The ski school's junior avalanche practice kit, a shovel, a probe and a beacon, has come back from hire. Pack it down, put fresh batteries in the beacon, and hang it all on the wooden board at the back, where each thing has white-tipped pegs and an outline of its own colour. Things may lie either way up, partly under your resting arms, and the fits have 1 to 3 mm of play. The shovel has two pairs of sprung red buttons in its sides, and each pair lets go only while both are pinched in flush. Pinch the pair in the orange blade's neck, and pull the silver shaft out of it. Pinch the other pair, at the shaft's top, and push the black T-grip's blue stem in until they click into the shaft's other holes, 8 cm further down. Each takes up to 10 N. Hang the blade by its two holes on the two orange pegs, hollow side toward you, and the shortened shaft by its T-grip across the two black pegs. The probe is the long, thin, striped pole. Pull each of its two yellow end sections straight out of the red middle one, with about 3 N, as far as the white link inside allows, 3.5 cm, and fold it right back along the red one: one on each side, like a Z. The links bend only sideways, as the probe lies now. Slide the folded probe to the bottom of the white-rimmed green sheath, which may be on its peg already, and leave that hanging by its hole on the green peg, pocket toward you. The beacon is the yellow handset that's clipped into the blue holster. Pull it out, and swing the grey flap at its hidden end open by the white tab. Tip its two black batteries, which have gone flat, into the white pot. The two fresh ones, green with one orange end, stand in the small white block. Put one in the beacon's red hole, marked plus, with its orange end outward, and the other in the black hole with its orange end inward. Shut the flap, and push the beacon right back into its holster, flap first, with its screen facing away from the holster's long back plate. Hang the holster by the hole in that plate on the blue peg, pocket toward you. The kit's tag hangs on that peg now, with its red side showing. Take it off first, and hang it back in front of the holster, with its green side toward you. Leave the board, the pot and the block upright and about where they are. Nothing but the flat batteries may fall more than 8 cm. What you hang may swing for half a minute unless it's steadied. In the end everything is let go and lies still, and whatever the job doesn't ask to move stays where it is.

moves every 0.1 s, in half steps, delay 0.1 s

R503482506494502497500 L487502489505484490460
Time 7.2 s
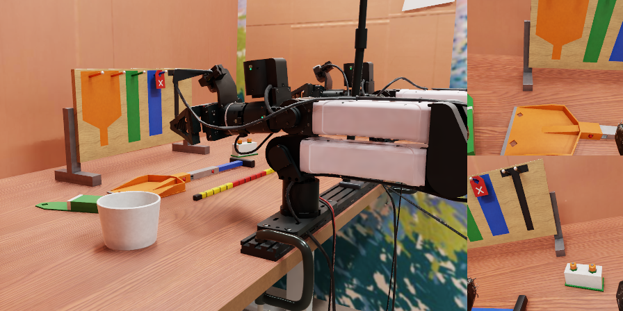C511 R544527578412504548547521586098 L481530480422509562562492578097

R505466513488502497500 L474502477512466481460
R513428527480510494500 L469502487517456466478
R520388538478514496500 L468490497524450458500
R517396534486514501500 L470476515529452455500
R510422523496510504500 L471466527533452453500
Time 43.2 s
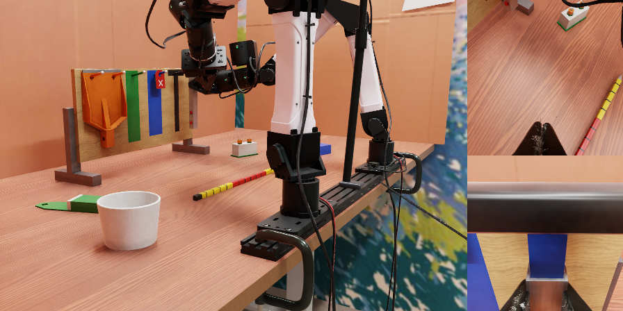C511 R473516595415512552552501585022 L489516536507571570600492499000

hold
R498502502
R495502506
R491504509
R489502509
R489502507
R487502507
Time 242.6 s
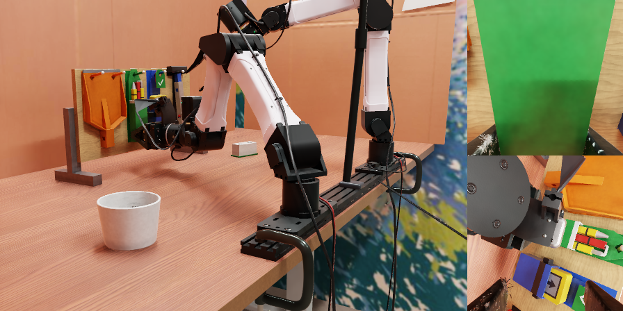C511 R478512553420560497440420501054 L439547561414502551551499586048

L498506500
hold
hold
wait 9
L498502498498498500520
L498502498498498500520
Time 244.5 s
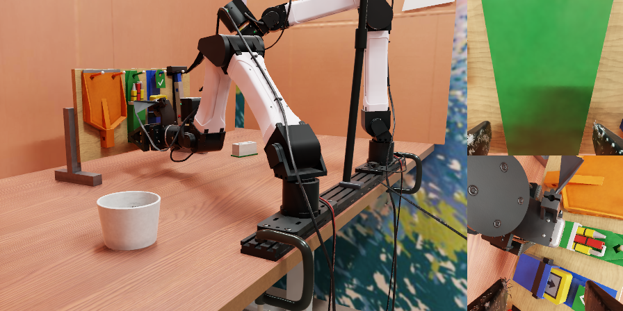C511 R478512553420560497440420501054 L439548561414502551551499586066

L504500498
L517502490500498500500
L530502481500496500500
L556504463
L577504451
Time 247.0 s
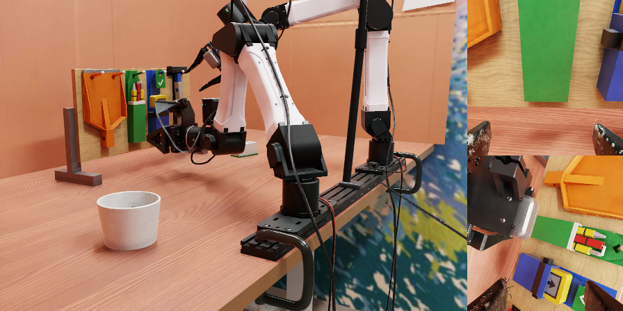C511 R478512553420560497440420501054 L453548552414502551551500586066

hold
hold
hold
hold
hold
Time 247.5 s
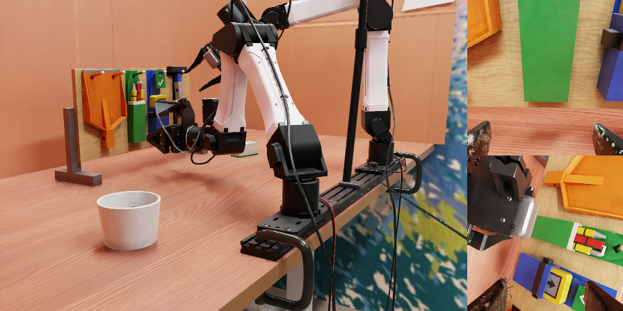C511 R478512553420560497440420501054 L453548552414502551551500586066

done
